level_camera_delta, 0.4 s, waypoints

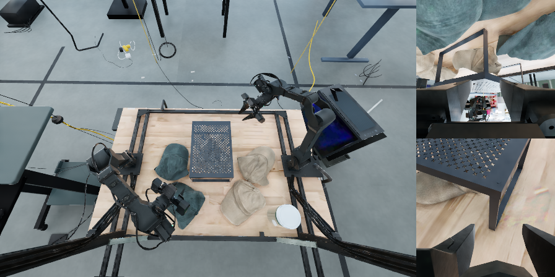R 191 756 490, -72 62 -32, -41 0 91, 42. L -128 755 107, 46 62 63, -80 -1 60, 41. Camera 912, 0 91 42, 100 0 0

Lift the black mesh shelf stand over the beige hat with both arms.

done
